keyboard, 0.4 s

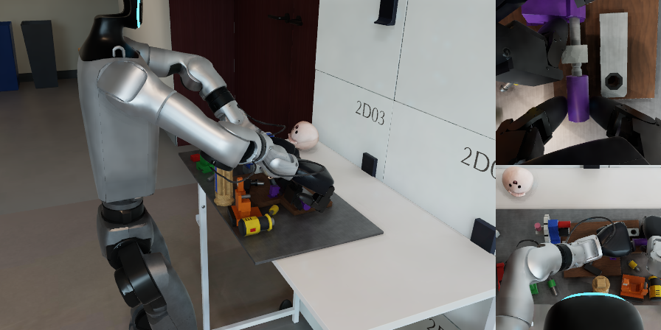R 130 489 888, -11 97 21, 92 2 39, 17, tips -14 73 126, -14 99 123, -50 44 59. L 82 484 962, 27 95 15, 44 2 -90, 12, tips 7 74 121, 9 93 127, 46 41 54. Camera 514, 0 40 92, 100 -1 0

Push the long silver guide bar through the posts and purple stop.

R> d4 s8 x17 L> x12
